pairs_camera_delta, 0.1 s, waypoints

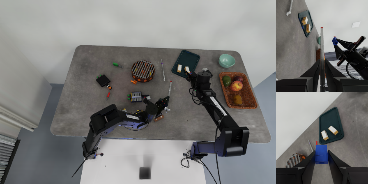R 331 -96 957, 3 -48 88, 70 63 32, 24. L 179 37 931, 66 -58 48, 24 -44 -86, 8. Camera 979, 2 -49 -87

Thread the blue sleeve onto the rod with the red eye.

R: position x=-33 y=-8 z=+8 rotation rx=+5.0 ry=-5.2 rz=+3.7 grip=-24 | L: position x=-21 y=+4 z=-22 rotation rx=-2.8 ry=+7.2 rz=-4.2 grip=-8
